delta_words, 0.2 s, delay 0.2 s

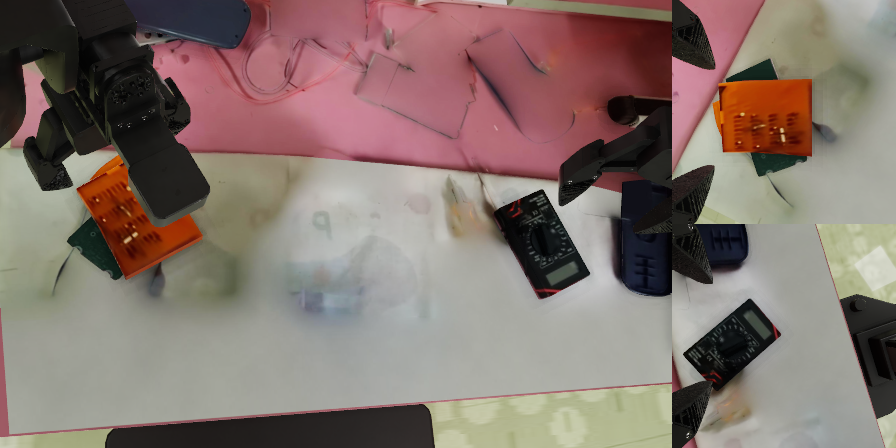R 458 626 233, -6 98 -19, -97 -2 25, 92. L -65 664 264, 0 100 0, -83 0 -55, 92. Camera 719, 23 92 30, 97 -24 0

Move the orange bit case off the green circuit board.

R left 9 down 12 near 5 tipaway 5 ccw 17 tipright 1 L right 0 tipaway 0
